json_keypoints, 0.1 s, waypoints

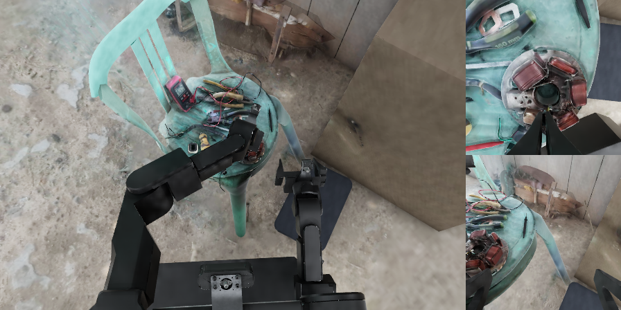R 436 -231 120, 93 -1 -36, -1 -100 -1, 99. L 531 -84 74, 22 -11 -97, -42 -91 1, 3. Camera 63 -8 1180, 36 -2 -93, -5 -100 1
{"right": {"points": [324.0, -229.9, 163.5, 436.6, -170.9, 121.0, 435.3, -290.4, 119.6]}, "left": {"points": [505.6, -71.7, 190.7, 526.5, -95.1, 74.3, 536.4, -73.8, 74.2]}}

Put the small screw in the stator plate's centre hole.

{"right": {"points": [324.1, -227.9, 165.5, 436.7, -169.0, 123.0, 435.4, -288.3, 121.6]}, "left": {"points": [509.2, -78.7, 202.1, 533.0, -101.9, 86.4, 542.3, -83.2, 86.4]}}
